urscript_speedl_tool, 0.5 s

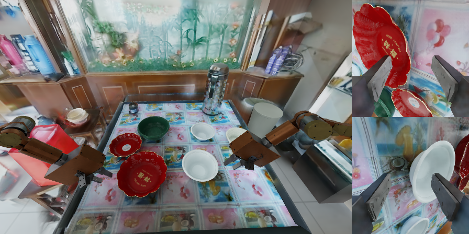R 220 494 318, -57 82 -1, -82 -57 -1, 41. L -266 501 270, 51 85 10, -84 52 -17, 41. Base. Camera 597, 0 62 78, 100 0 0

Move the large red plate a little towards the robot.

speedl(in_tool([0.000, 0.000, 0.000, 0.00, 0.00, 0.00]), a=5) # right
rq_move(131) # right
speedl(in_tool([0.000, 0.000, 0.000, 0.00, 0.00, 0.00]), a=5) # left
rq_move(134) # left
set_base([0.050, 0.014, 0.000])
